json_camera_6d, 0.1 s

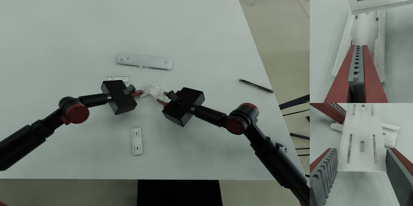R 36 -23 555, -62 -29 73, 66 -69 29, 39. L -72 -50 605, 68 -19 71, 54 79 -30, 0. Camera 561, 0 -37 -93
{"right": {"position": [0.036, -0.023, 0.555], "rotation": [-0.421, -0.664, -0.618, 0.660, -0.691, 0.293], "gripper": 0.039}, "left": {"position": [-0.072, -0.050, 0.605], "rotation": [0.502, -0.588, -0.634, 0.540, 0.786, -0.301], "gripper": 0.000}}

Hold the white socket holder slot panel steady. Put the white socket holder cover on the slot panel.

{"right": {"position": [0.008, -0.035, 0.559], "rotation": [-0.324, -0.736, -0.595, 0.821, -0.531, 0.210], "gripper": 0.000}, "left": {"position": [-0.072, -0.048, 0.607], "rotation": [0.511, -0.589, -0.626, 0.536, 0.788, -0.303], "gripper": 0.000}}
